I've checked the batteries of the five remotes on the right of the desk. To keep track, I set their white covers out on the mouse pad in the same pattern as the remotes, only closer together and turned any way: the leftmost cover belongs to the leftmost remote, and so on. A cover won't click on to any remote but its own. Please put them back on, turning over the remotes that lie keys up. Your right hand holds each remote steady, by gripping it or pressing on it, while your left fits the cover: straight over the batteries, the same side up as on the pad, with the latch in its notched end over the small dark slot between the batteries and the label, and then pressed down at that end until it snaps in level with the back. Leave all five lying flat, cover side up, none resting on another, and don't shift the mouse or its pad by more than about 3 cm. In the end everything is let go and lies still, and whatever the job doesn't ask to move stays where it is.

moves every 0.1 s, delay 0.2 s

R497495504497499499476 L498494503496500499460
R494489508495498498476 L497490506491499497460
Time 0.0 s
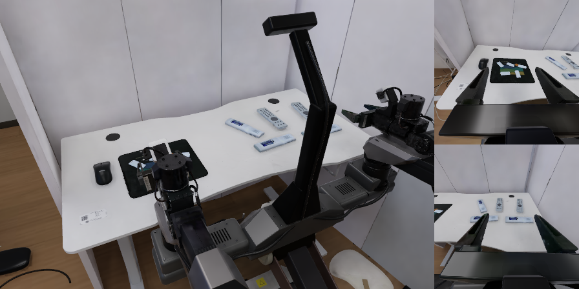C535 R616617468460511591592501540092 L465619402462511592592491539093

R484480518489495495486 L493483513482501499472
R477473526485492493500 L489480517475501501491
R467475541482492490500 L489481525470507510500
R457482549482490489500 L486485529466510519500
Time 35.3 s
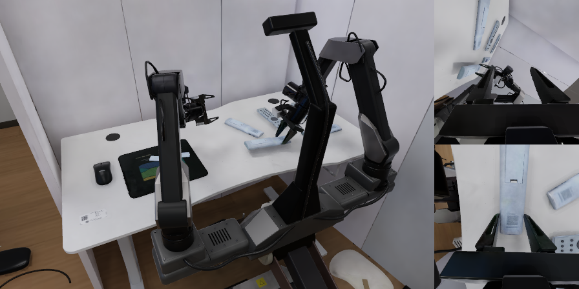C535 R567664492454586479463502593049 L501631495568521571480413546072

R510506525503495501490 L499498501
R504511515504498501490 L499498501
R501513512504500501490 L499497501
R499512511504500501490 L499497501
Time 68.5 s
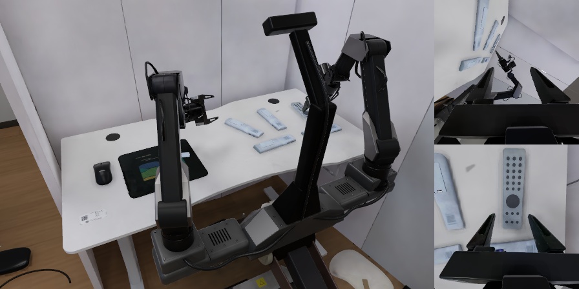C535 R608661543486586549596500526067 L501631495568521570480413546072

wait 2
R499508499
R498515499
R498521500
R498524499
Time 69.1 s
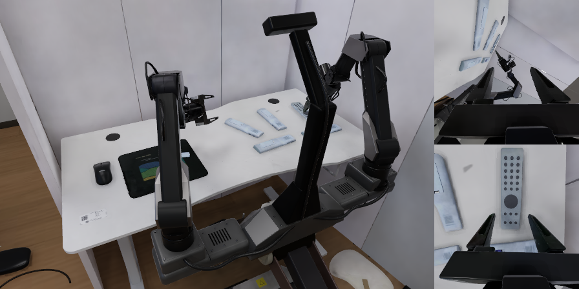C535 R608664543486586549596500526067 L501631495568521570480413546072

R499521499
R499517499
R499509499500499500469
R499503499500499500469
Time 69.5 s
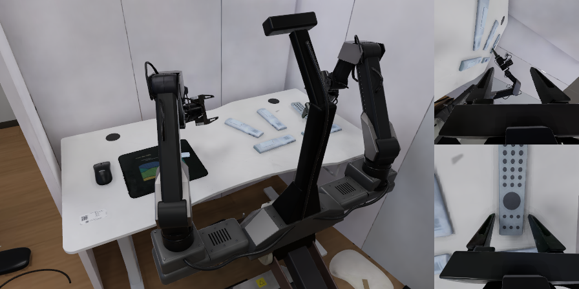C535 R608671543486586549596500526067 L501631495568521570480413546072

R499500500500500500481
R499499501501500500488
R499499500501500500488
R499499500501500500488
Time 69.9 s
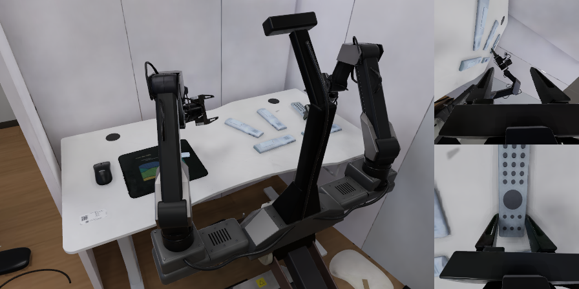C535 R608672543486587548596501527049 L501631495568521570480413546072

hold
hold
hold
hold
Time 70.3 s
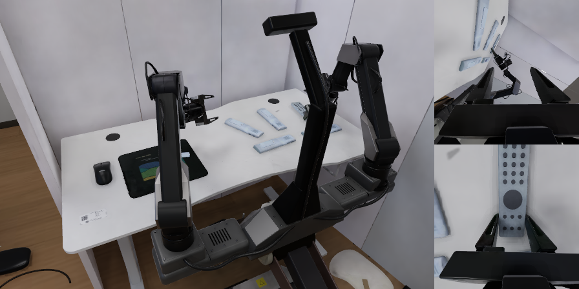C535 R607672543486586548596501527049 L501631495568521570480413546072

R499493500
R499486500
R491470496498501503490
R483458493497502506490
R463456485493503515490
R447463475489504522490
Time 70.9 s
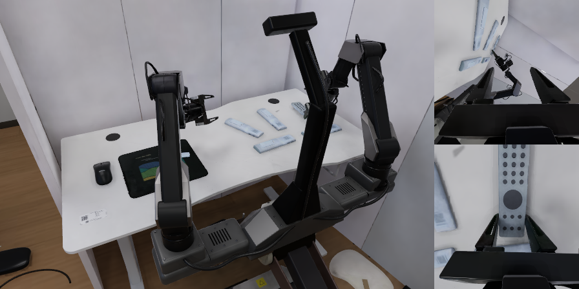C535 R605665539484589543597505525049 L501631495568521570480413546072

R440471468486503523490
R439472467485503522490
R439472467486503523490
R439472467486503523490
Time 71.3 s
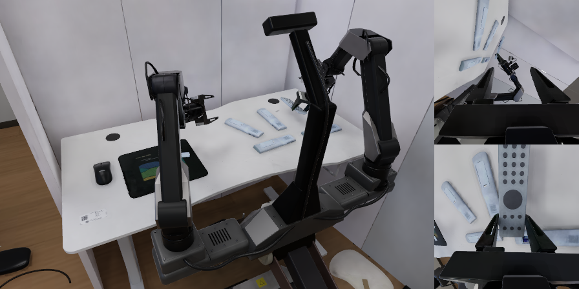C535 R583653527459587528591539512049 L501631495568521570480413546072

R440473466486504523490
R439474466486504523490
R439474465487503523490
R439473465487503524490
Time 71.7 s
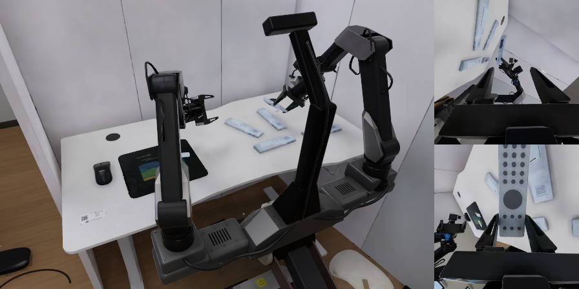C535 R559643514434574514574567493049 L501631495568521570480413546072

R440473464487503524490
R440474463487502524490
R445477465488502522490
R449479468489502520490
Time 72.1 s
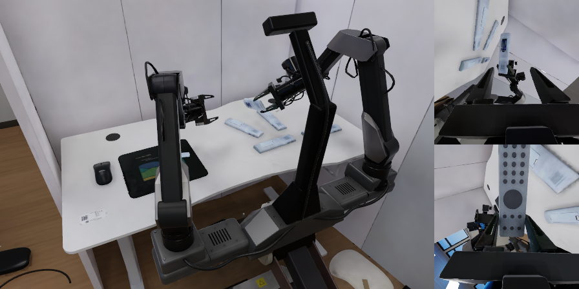C535 R532631499412546506543585470049 L501631495568521570480413546072

R459485474491502515490
R466487479493501513490
R477491487495501509490
R484493492498501507490
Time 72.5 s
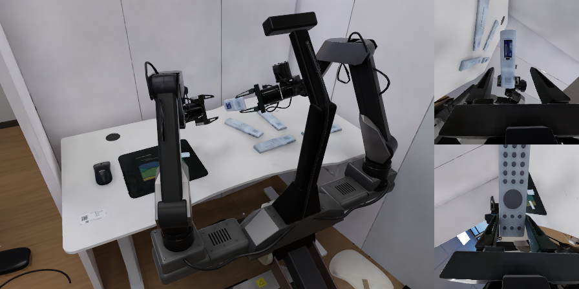C535 R518626490405530504526586456049 L501631495568521570480413546072

R493496497499501503490
R497498499
R500498501
R500497501
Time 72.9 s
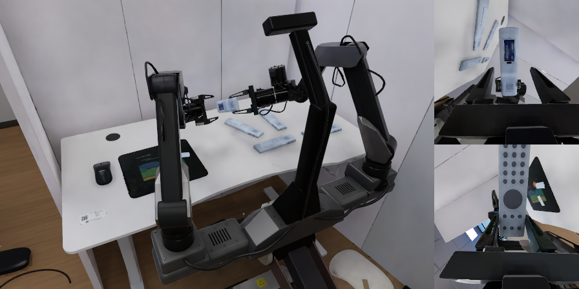C535 R514625487403526503521586454049 L501631495568521570480413546072

R500497501
R499497501
R500497501
R500498501
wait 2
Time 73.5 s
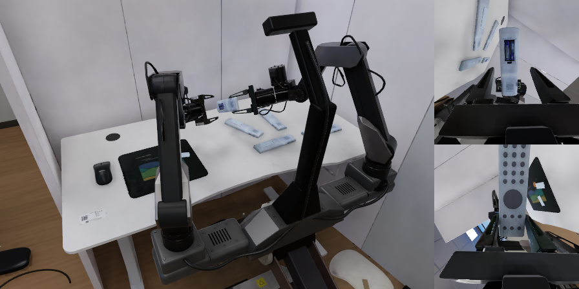C535 R514625488403525504521586454049 L501631495568521570480413546072

hold
L507501503
L514503507499499500500
L523503510
L529505510
L526504508
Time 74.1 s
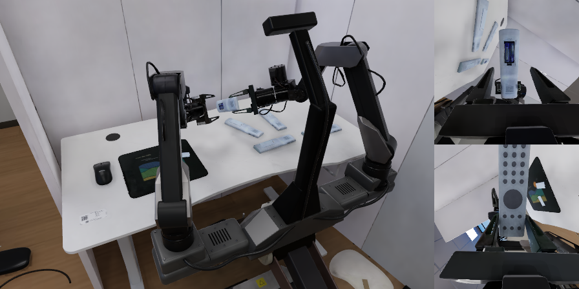C535 R514625488403525504521586454049 L504631497566521572479413545072

L522504506
L513502504499500500464
L507502501499500500464
L503502500499500500478
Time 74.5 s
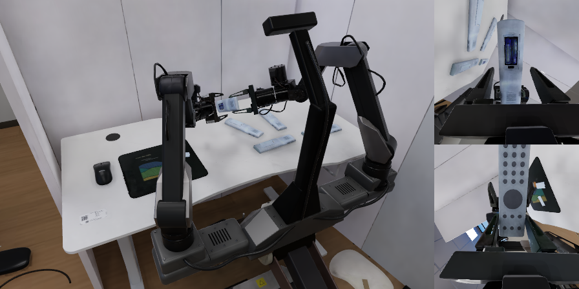C535 R514625488403525504521586454049 L511632500567521572479413545059

L503501500500501500488
L503501500500501500488
L503501500500500500488
L502500500
L502501500
L502501500
L502500500
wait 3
R499499500500500501520
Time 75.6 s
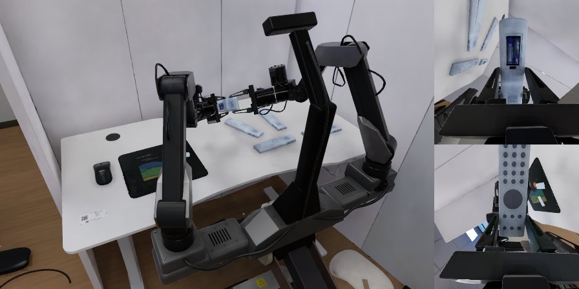C535 R515625488403525504521586454049 L511632500566522572479414546049

R499499500500500501520
R500500500500500500515
R501503499 L496499501
R500502499 L496499501
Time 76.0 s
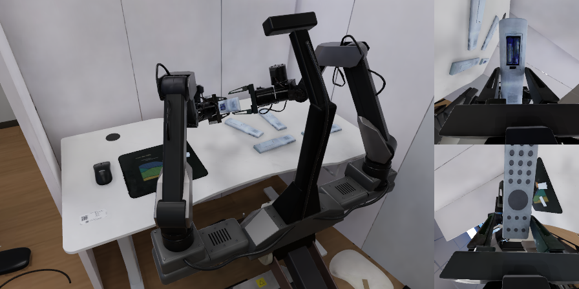C535 R514624488403524504519587455067 L513633500567522571479414547049

R500502499 L497499501
R500502499 L498499501
R508500501 L498499501
R515499503
R529501503503498497500 L499502497499500504490
R539505505507497495500 L500505494497501508490
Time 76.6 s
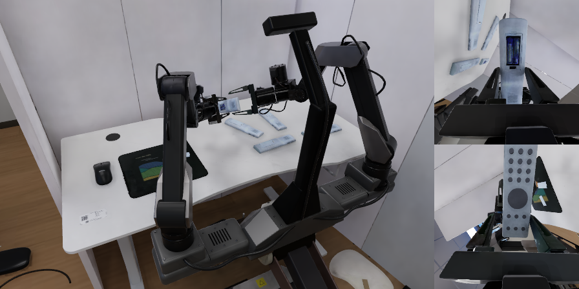C535 R517624488403525502521587456068 L512633500567523571480414547049

R537511500516492486500 L500510486494502516490
R532516495525488478500 L501511481493502522490
R526516490527486475500 L503512474491503529490
R524515489528486476500 L505515469489505534490
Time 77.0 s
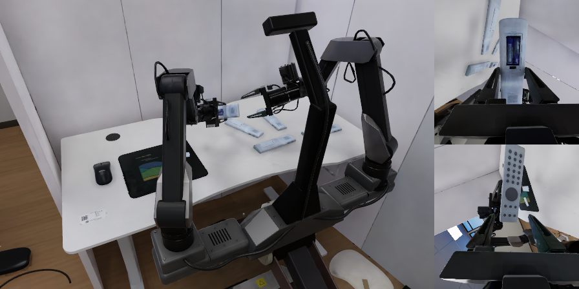C535 R531631486412547499546587485068 L510641494558547567503417556049

R523518485527484476500 L507515467488506535490
R522520483527484475500 L508516467488506535490
R522520483528484475500 L508518467488506536490
R521519482527483476500 L508520466487507536490
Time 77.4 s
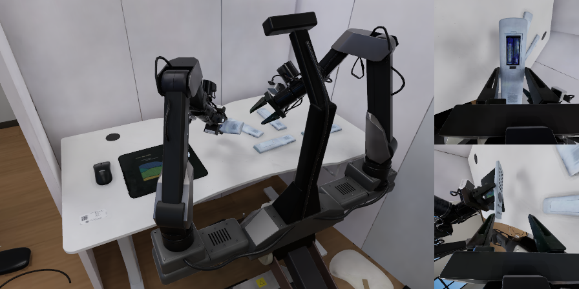C535 R540638482430571506570566525068 L509649484531578555539437567049

R520518483525484477500 L509522467487507535490
R520519483523486478500 L509525467487506533490
R517516485519488482500 L509525473488506528490
R514514487516489485500 L508523478489505524490
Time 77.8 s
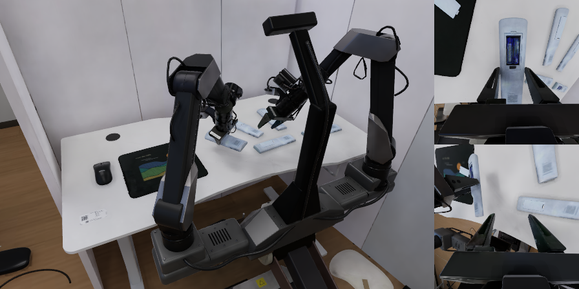C535 R548645478453585525577525559068 L509656472491591541565475572049

R509510492511493490500 L506521485492503517490
R505508493506495494500 L505521488495503511490
R502503497503498497500 L502521491497502506490
L501522492498501502490
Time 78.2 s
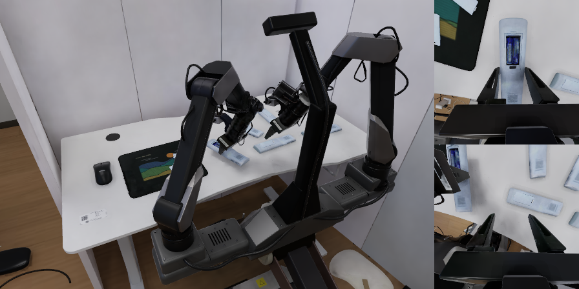C535 R552649474464587535572502570068 L511664467470590532571499570049

L500519494
L499517495
L499510496
L499505496
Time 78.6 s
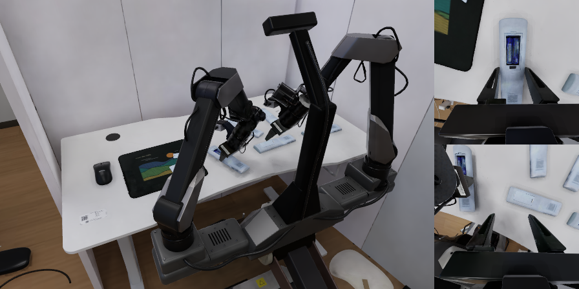C535 R552649473464586535571501570068 L511670466470590532571499570049

L499502497
L499502497
L499501497
L500501497
L500501498
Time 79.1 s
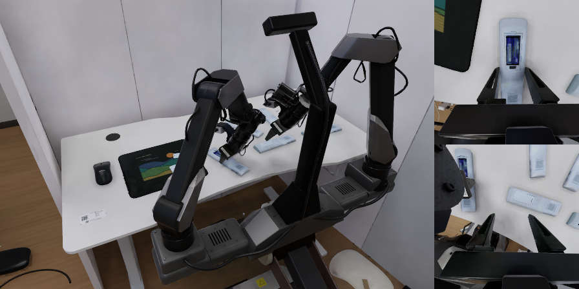C535 R552649474464586535571501570068 L511671466469590532571499570049

hold
L500501499499500501524
L500501499499500501524
L501500500500500500517
hold
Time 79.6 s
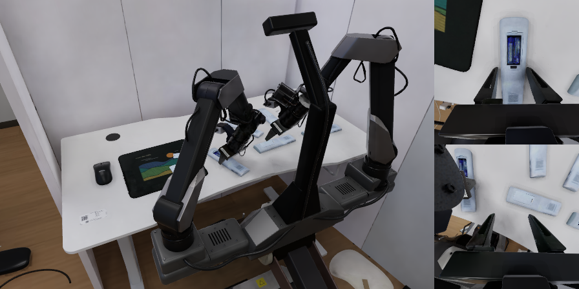C535 R552649473464586535571501570068 L510672465469590530572501570071

hold
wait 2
L500492501
L500485500
L496472502500503500500
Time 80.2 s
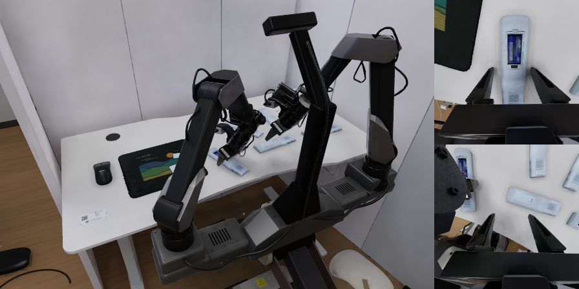C535 R553649473464586535571501570068 L511671465469590530571501570072

L494463504500506499500
R493503497 L485471507498520496500
R486505493 L476484510496533494500
R470511483 L464494509495534495500
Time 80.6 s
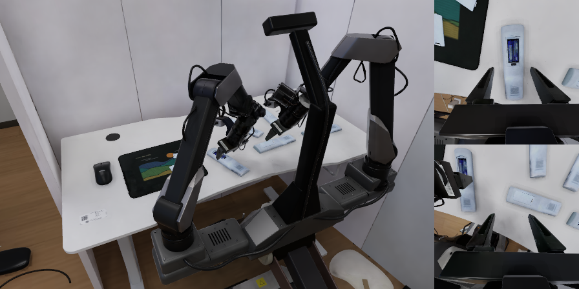C535 R552650473465587535572501570068 L510662465476592532583503556072

R458515476 L461497509495534497500
R448519469 L461498510494534498478
R445521467 L461500509493534499478
R451518472 L460501510492534501488
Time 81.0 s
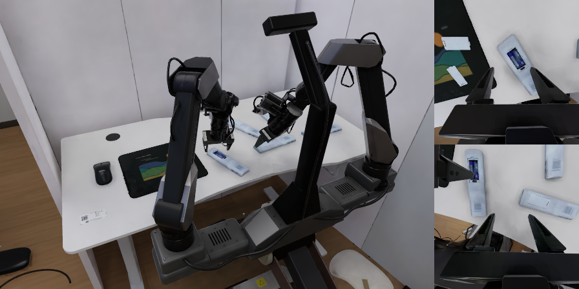C535 R538655465465587536573501569068 L500661468499595531600501502063

R460515477 L461502510492534502500
R473509485 L462505509492535504500
R480505489 L462507508492535505500
R490502495 L464508508492535505500
